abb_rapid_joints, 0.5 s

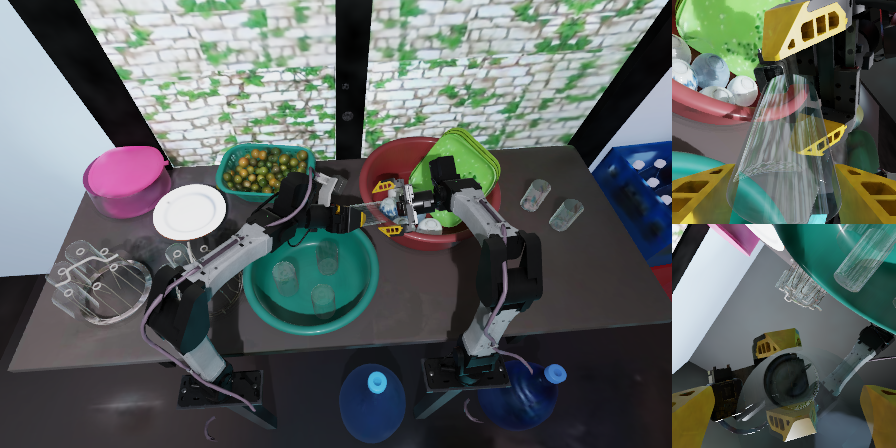R joints 4 100 78 -42 -77 79, 352 -121 256, 3 98 -20, -79 -10 -60, 87. L joints -37 96 77 -10 36 -25, 328 -55 268, 22 -89 -39, -65 -44 62, 55. Camera -197 4 995, 57 -1 -82, -6 -100 -3
T_ROB_R: MoveAbsJ [4.3,99.6,78.3,-42.0,-76.5,79.4], vmax, fine, tool0;
T_ROB_R: g_MoveTo 86.9;
T_ROB_L: MoveAbsJ [-36.5,95.8,77.1,-10.2,36.1,-25.0], vmax, fine, tool0;
T_ROB_L: g_MoveTo 54.8;

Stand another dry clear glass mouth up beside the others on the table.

T_ROB_R: MoveAbsJ [6.0,98.6,75.1,-35.8,-74.4,86.7], vmax, fine, tool0;
T_ROB_R: g_MoveTo 86.0;
T_ROB_L: g_MoveTo 14.6;
